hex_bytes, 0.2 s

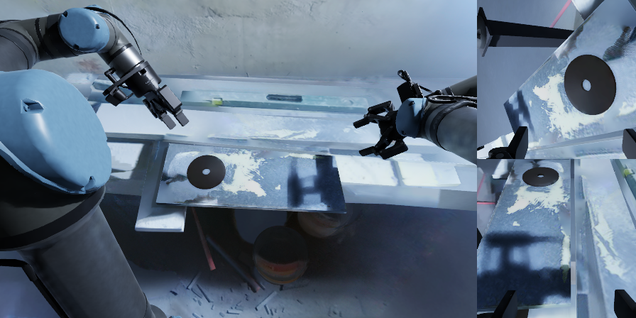R 298 620 446, -77 64 4, 5 0 100, 87. L -169 584 471, 54 72 -44, -56 70 45, 87. Camera 1477, -2 85 53, 100 3 0

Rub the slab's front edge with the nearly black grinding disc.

done
